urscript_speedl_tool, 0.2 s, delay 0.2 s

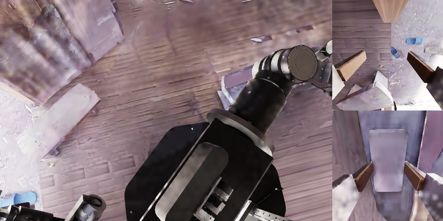R 600 1228 470, -13 99 -5, -35 0 94, 52. L -578 1149 -124, 3 100 1, -98 3 -21, 74. Camera 1359, 0 97 24, 100 0 0

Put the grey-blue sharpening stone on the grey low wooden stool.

speedl(in_tool([-0.001, 0.000, 0.003, 0.00, 0.00, 0.00]), a=5) # right
rq_move(220) # right
speedl(in_tool([0.000, 0.000, 0.000, 0.00, 0.00, 0.00]), a=5) # left
rq_move(0) # left
